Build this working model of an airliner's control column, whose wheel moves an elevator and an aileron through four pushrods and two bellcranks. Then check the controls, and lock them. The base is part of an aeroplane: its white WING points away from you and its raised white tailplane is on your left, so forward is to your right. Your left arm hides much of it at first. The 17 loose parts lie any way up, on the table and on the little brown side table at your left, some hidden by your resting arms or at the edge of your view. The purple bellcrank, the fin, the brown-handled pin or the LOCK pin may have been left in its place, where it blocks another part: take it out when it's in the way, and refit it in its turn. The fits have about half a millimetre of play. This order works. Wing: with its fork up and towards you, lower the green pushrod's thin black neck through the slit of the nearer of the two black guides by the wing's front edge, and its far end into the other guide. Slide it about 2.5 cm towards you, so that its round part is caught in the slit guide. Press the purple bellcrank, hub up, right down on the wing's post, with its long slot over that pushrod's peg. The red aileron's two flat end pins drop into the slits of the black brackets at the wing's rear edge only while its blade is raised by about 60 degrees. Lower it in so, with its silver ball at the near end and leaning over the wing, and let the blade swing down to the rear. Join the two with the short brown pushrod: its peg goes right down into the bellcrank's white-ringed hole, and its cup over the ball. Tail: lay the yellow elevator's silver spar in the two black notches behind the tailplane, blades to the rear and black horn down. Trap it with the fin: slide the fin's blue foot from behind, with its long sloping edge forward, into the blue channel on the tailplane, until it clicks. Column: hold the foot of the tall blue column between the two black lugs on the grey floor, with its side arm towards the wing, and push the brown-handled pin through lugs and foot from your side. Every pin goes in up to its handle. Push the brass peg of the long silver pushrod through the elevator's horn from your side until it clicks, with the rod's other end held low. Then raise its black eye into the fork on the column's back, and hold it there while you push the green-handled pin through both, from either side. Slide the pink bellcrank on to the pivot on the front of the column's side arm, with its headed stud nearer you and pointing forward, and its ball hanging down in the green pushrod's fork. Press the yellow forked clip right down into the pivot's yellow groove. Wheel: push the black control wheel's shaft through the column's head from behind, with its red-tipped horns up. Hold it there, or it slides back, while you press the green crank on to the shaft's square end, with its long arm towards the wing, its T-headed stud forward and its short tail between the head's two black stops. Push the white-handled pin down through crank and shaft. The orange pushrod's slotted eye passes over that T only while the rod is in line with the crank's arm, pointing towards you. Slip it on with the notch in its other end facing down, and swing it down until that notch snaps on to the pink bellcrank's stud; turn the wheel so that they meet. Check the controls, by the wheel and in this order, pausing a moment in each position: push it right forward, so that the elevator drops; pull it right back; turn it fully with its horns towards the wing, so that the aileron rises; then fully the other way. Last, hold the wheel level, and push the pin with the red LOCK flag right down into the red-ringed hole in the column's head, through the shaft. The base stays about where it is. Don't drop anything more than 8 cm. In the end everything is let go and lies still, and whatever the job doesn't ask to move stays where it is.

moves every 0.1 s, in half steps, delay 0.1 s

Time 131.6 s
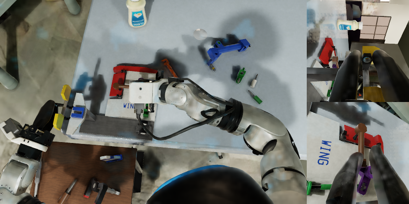C568 R486646317431558543506445583017e558619280 L443634306530502595492400504012e453629231

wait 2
L501508498
L501514496501500503490
L499518496
L499520497
L496520499
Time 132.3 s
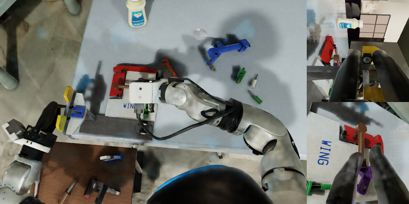C568 R486646317431558543506445583017e558619280 L445636306531500595492400503012e453630230

L494520498
L492516497
L492510497
L494506498
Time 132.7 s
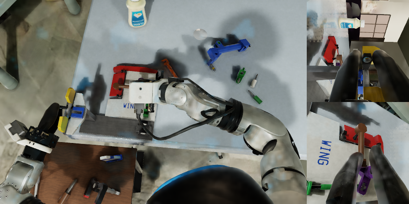C568 R486646317431558543506445583017e558619280 L445638306531500595492400503012e453629230

L494504498
L494504498
L496504499
hold
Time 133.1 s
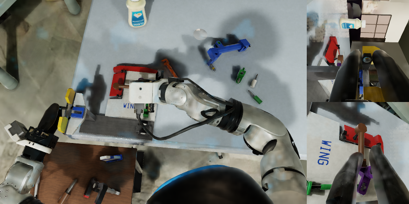C568 R486646317431558543506445583017e558619280 L444638306531501595493400504012e453629230

hold
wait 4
L500502500
L500506500
L500508500
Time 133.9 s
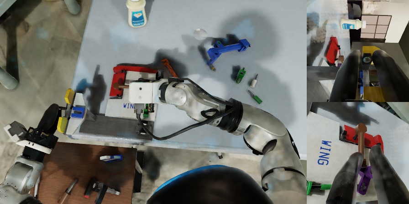C568 R486646317431558543506445583017e558619280 L444639306530501595493400504012e453629230

L502510501
L502510501
L502508501
L502508501
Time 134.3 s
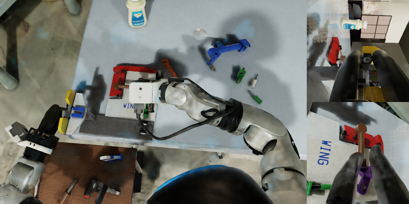C568 R486646317431558543506445583017e558619280 L444640306530501595493400504012e452629230

L502508501
L500506500
hold
hold
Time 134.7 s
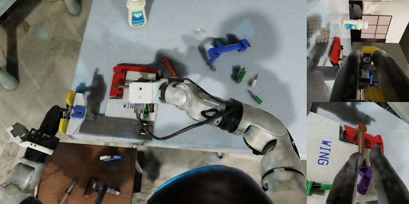C568 R486646317431558543506445583017e558619280 L444641306530502595493400504012e452629230

hold
hold
L501502503499502491490
L499504502498500482490
L499506502498500476490
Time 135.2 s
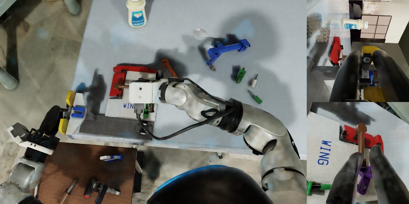C568 R486646317431558543506445583017e558619280 L444642306531501595490401504012e452628230

L500506500498500474490
L500506500496500473490
L500506500496500473490
L500504500498500482490
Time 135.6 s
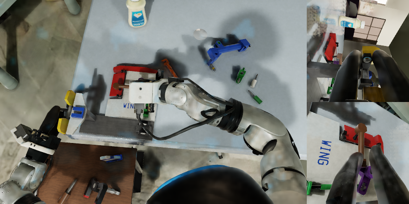C568 R486646317431558543506445583017e558619280 L444642306531498595475403506012e451626232

L500502500499498491490
hold
hold
hold
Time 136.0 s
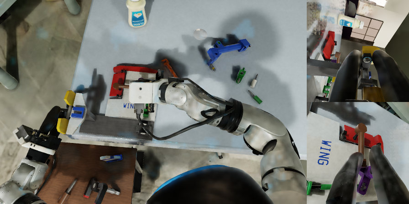C568 R486646317431558543506445583017e558619280 L444642306530498595470405507012e450626233

hold
L500500500501500498523
L500500500500500500523
L500502500500500500517
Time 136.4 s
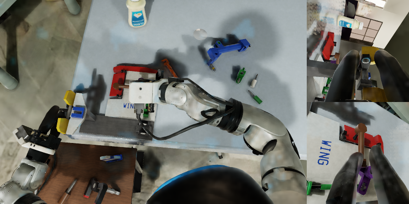C568 R486646317431558543506445583017e558619280 L444642306529497596470405506024e450626233

hold
hold
hold
hold
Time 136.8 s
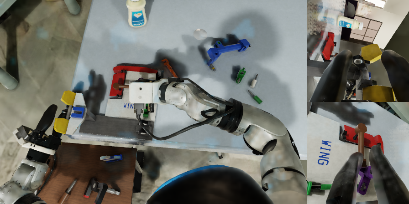C568 R486646317431558543506445583017e558619280 L444643306529497596470405506034e450626233

L498500493
L494498485
L492498480
L490496480
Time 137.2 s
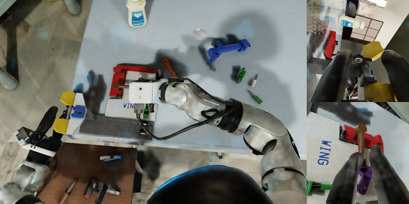C568 R486646317431558543506445583017e558619280 L444643305530498595470405507034e450626232

L483496469
L479498455
L484498467
L491502470
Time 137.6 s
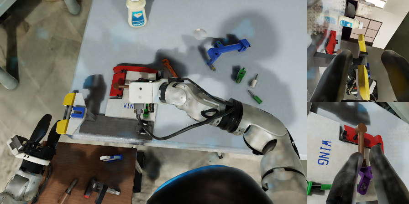C568 R486646317431558543506445583017e558619280 L441643299529497596470405506034e449626228

L489502469
L486504466
L492502478
L494504481
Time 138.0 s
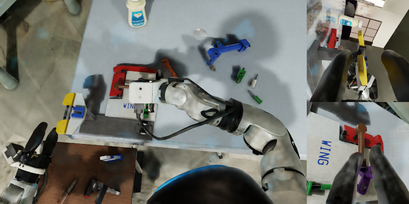C568 R486646317431558543506445583017e558619280 L439643294530496595470405505034e448625226

L494506479
L492506478
L492504480
L492504480
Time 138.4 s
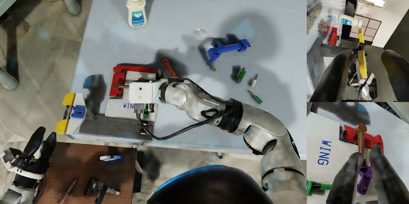C568 R486646317431558543506445583017e558619280 L438643292530496595470405505034e447625224

L492506478
L493506483e489488488
L495504490e490488492
L496502494
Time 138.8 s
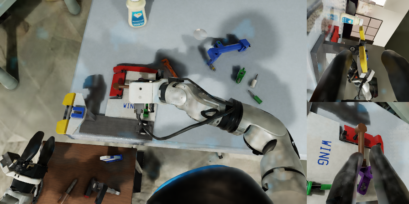C568 R486646317431558543506445583017e558619280 L438643289531497595471405507034e446624223

L497502497
L495500496
L493500496
L495498496
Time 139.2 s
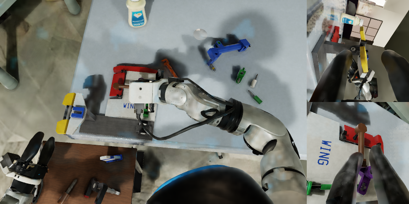C568 R486646317431558543506445583017e558619280 L437644289530497595470405506034e446623222

hold
hold
hold
hold
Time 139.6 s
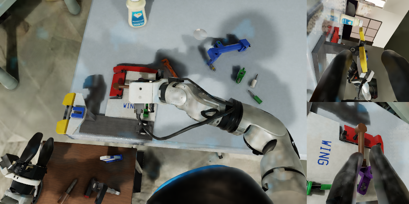C568 R486646317431558543506445583017e558619280 L437643289529497596470405506034e445623221

hold
L495488496501502503500e494490500
L486456485504508512500e482472490
L482422471506516519500e472452478
L493402464508522520500e467438472
L507410467506524515500e475440475
